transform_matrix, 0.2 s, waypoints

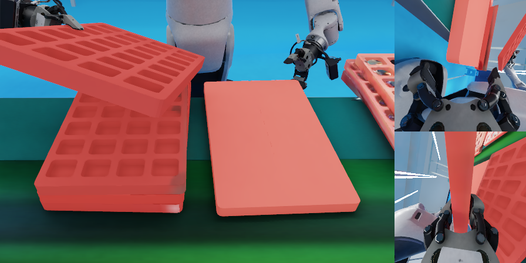R 368 -262 285, 45 88 -13, 30 -29 -91, 31. L 122 312 27, 69 -60 -40, 20 -38 90, 119. Camera 1075 10 602, -76 0 -64, 0 100 0
right matrix: 0.839 0.303 0.452 0.368 -0.372 -0.288 0.882 -0.262 0.397 -0.909 -0.129 0.285; gripper: 0.031
left matrix: 0.699 0.198 0.687 0.122 0.701 -0.380 -0.603 0.312 0.142 0.903 -0.405 0.027; gripper: 0.119

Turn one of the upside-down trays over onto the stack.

right matrix: 0.861 0.288 0.418 0.367 -0.345 -0.271 0.898 -0.278 0.372 -0.918 -0.134 0.278; gripper: 0.000
left matrix: 0.698 0.199 0.688 0.122 0.702 -0.379 -0.603 0.312 0.141 0.904 -0.404 0.027; gripper: 0.120
